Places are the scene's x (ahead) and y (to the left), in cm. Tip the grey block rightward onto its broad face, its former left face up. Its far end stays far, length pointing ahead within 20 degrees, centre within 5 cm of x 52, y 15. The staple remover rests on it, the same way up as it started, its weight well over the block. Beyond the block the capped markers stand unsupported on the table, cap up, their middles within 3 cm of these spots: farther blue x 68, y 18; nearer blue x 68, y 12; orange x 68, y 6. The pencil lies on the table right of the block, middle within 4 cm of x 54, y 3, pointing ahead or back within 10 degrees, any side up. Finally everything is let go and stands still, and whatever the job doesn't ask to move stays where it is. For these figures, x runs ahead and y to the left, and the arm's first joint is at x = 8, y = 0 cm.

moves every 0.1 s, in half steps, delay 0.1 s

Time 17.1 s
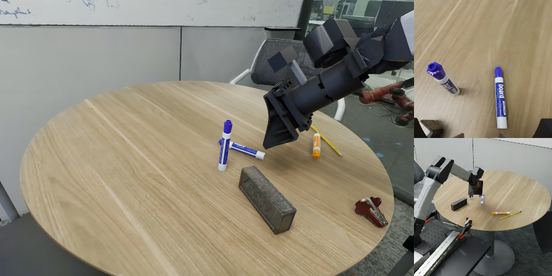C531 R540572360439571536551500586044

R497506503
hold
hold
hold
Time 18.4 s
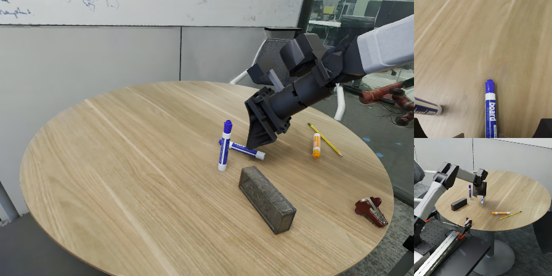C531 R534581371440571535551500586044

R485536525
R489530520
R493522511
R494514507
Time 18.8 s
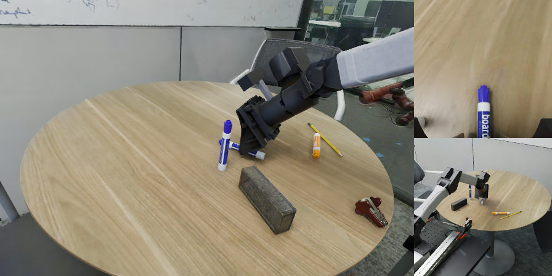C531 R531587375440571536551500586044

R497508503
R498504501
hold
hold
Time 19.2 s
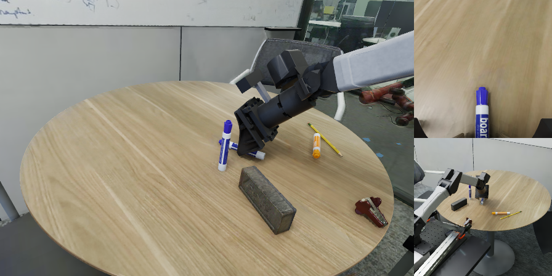C531 R531587375440571536551500586044

hold
R500502500498498499460
R500504500498498499460
R500502500500498500472
R501502498500498500486
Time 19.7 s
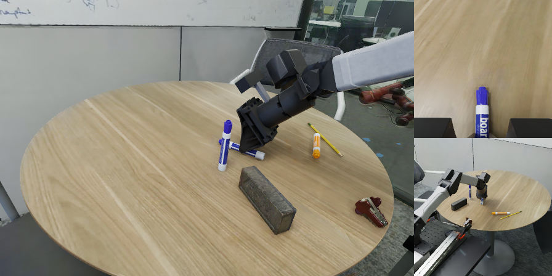C531 R531587376440572535551500586015

R501502498500498500486
R501502498500498500486
R499488502502498501490
R497474505503498503490
R495438511509500506490
R492402516514502510490
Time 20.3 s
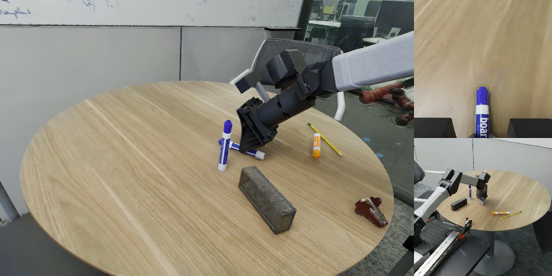C531 R531587376440572535550499587015

R505398503512512509490
R519394491510522509490
R536406472507532506490
R548426459503538505490
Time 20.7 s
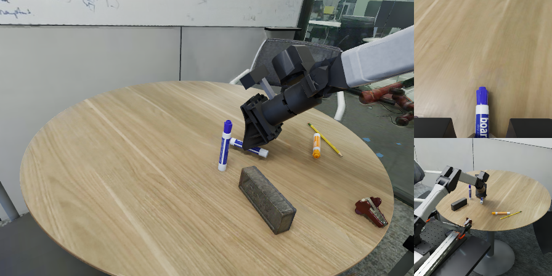C531 R534582373441569541555498583015

R559448441501542504490
R565462434501544504490
R571468426500546506490
R573466426504548509490
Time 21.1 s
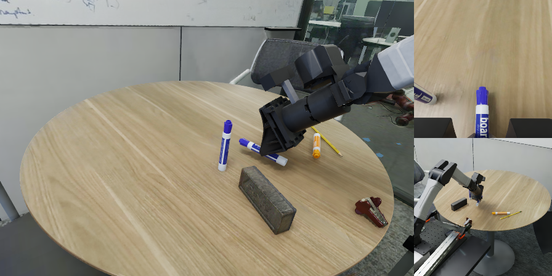C531 R544582361449569550569498573015

R572472430504548509490
R570482431504546507490
R553492450501536504490
R536496466498524501490
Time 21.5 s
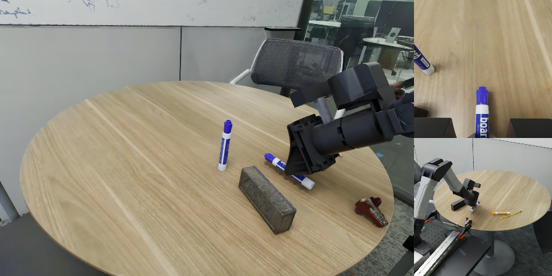C531 R555586348459569559581499558015

R521488485499516502490
R512482493501512502490
R511486490499508502490
R514490487498508499490
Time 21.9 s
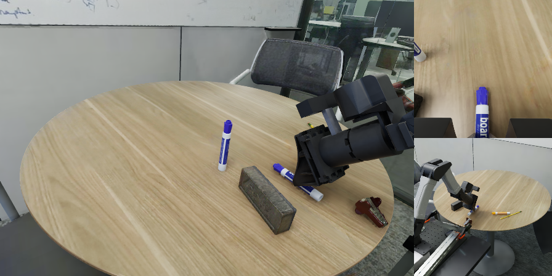C531 R556587346462570560584499555014

R514492487498506499490
R514494485498506499490
R512492485498506499490
R512492485498506499490
R512492487498506499490
R512492487498506499490
R512492487498506499490
R509492488
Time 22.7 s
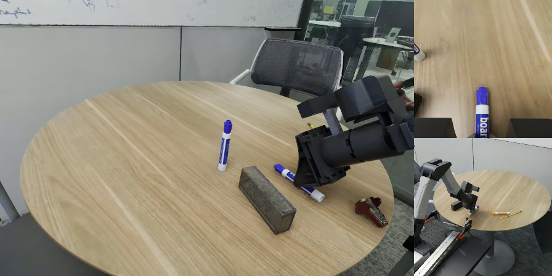C531 R557587345463571560585499553014

R505492495
R502492499
R499492502
R499492504
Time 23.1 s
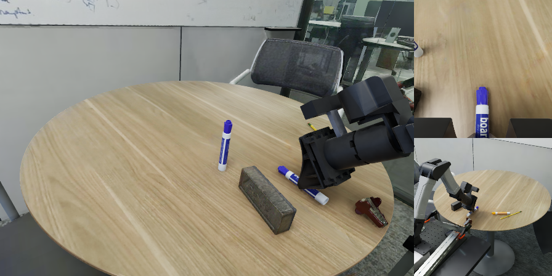C531 R559587344464572560585499552014

R497492503
R497492505
R497494505
R497494505
R497494505
R497494505
R497494503
R497494505
R497494503
R497496503
R497496503
R497496503
R497498503
R497498503
R497498503
R497498503499500502527
R497498503499500502527
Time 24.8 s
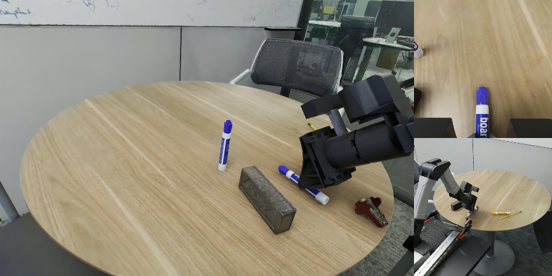C531 R558587344464572560585499552016

R497498503499500502524
R499498504
R499496504
hold
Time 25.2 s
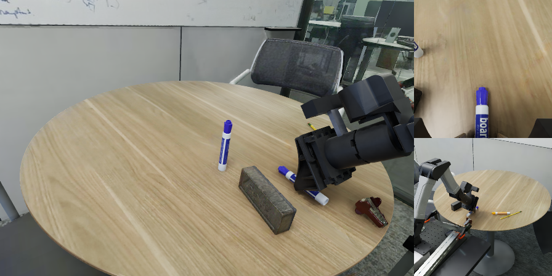C531 R558587344464571560586499552040

hold
hold
R500496500
R498494501499500498500
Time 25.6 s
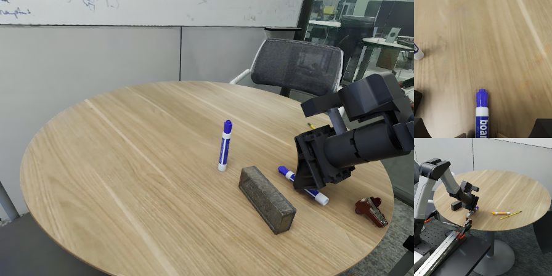C531 R558586344464571560586499552040

R497490503486500490500
R496488507477500486500
R492484514472500482500
R492492516468500481500
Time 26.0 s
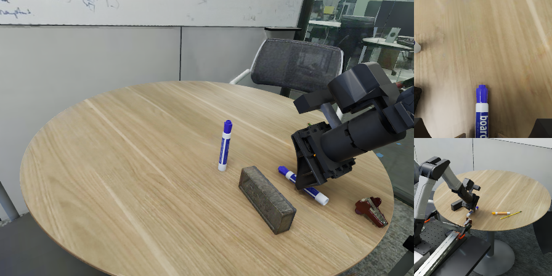C531 R558583344471582550586499552040

R495514511462500478500
R500542500457500474500
R507562487455500474500
R507564487459500475500
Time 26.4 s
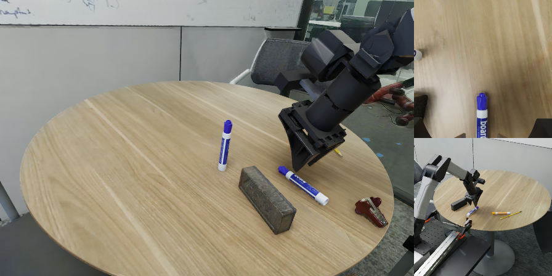C531 R557578346482593531585499552040

R504560491466500479500
R502556494472500482500
R506554493475500485500
R506556491477500486500
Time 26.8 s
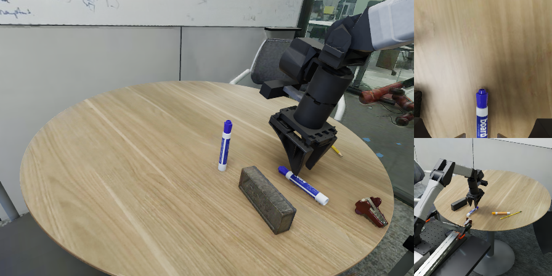C531 R557579346491598517585499552040

R507558487478500488500
R508560486480500489500
R510560484484500492500
R508558484487498493500
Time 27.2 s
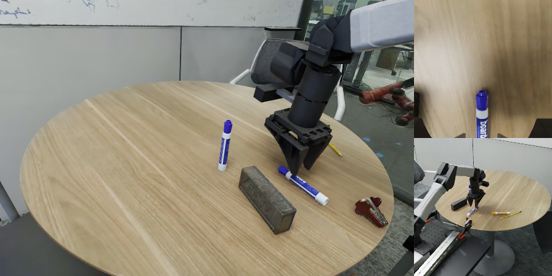C531 R557580346495599511585499552040

R509556482489498493500
R509552482489498493500
R511552482489500493500
R513552483489500493500
R513552483489500493500
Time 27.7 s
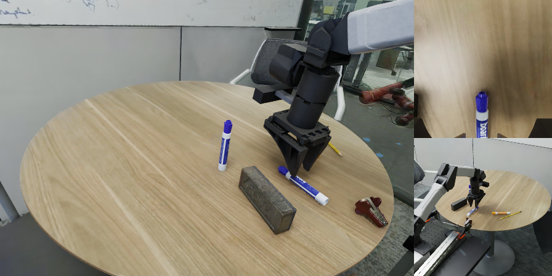C531 R557581346495599510585499552040

R510548484489500495500
R507532489493500496500
R503514495
hold
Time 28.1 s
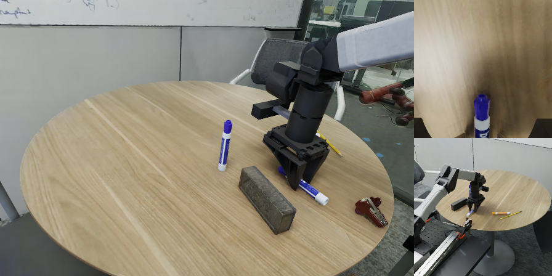C531 R559588344498600505585499552040

R499494502
R498494501
R498494501
R498494501
R499494502
R499494502
R498494501
R498494501
R499494502
R499494502
R498494501
R498494501
R498494501
R499494502
R499494502
R499496502
R499496502502500501460
R499496502502500501460
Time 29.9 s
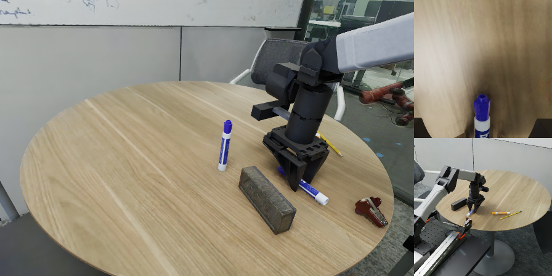C531 R559588344498600505585499552025

R499496502500500500476
R499496502500500500486
R499496502502500501486
R497496503502500501486
R496484507503500503490
R495470511505500503490
R485438525516500508490
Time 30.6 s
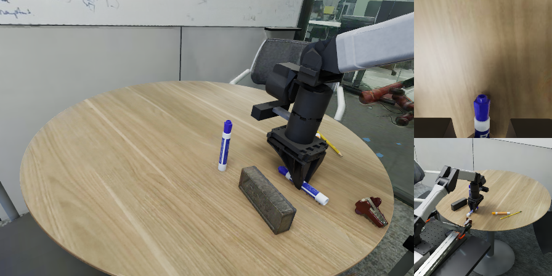C531 R559588344498600505585499552015

R473406538526498511490
R454390566545498510490
R440392586558500507490
R421408595566502501490
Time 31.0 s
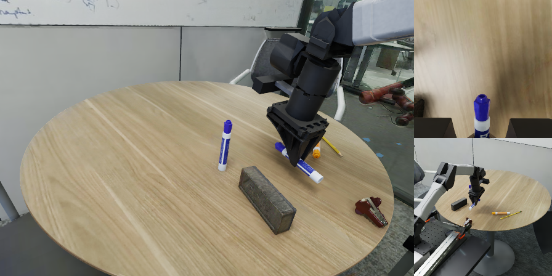C531 R552573354489596525585496552015

R416422590569506497490
R412430584571512498490
R418440576567518497490
R415452564567522497490
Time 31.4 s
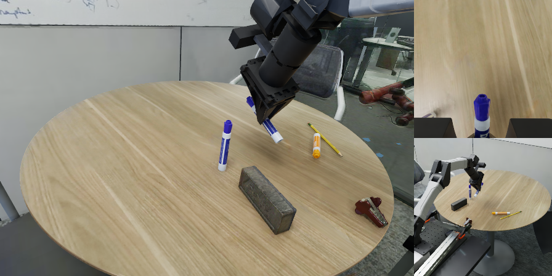C531 R533557369484577561586480547015

R410474559566524499490
R411526530559526495490
R413568508553528493490
R425590480550530492490
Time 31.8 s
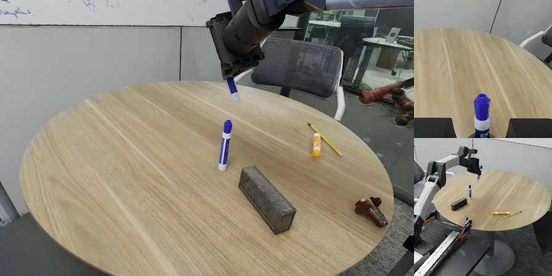C531 R512543378483541590593476529015

R436592460549532494490
R461598442539532500490
R481618431529530501490
R502644428517520505490
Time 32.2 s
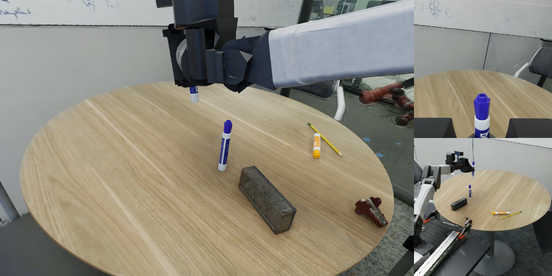C531 R495541371488506599598487512015

R514656429511508505490
R527656429507496504490
R531634428506488508490
R537614431503482505490
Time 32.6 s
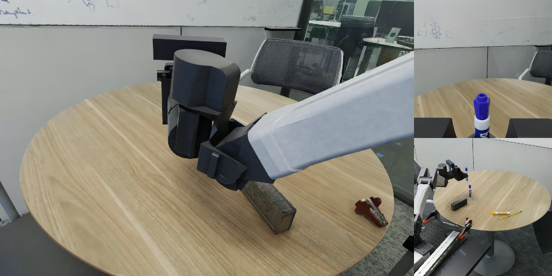C531 R496555360488492599599502512015

R538594435501480502490
R521570450499482498490
R507546465497486495490
R498530477497490497490
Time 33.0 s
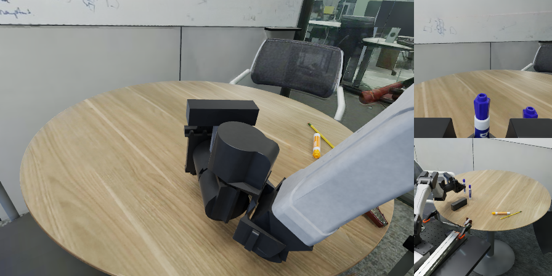C531 R502569352481492598598501519015

R500530484497494497490
R504530486497496497490
R504532486495496495490
R505536487495496495490
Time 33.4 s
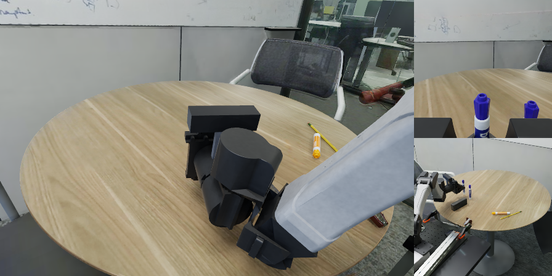C531 R502569352480492598598501520015

R505536487495498495490
R505534487495498495490
R505532489495498495490
R505532489495498495490
R505532489495498495490
R505532487495498495490
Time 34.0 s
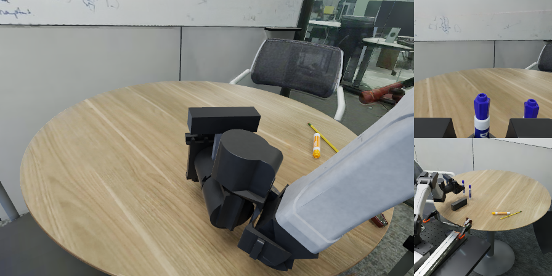C531 R503570351479492598598501521015

R503528488497498495490
R502522492
R501516496
R502516499
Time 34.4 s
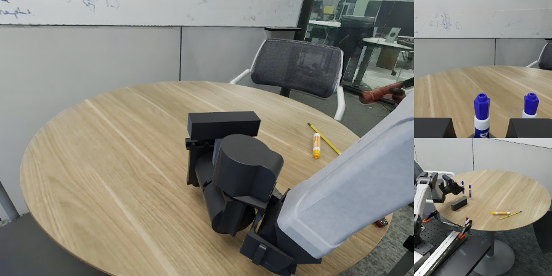C531 R502572350478493597598500522015

R504516499
R504516499
R504516499
R504516499
R504514499
R502510499
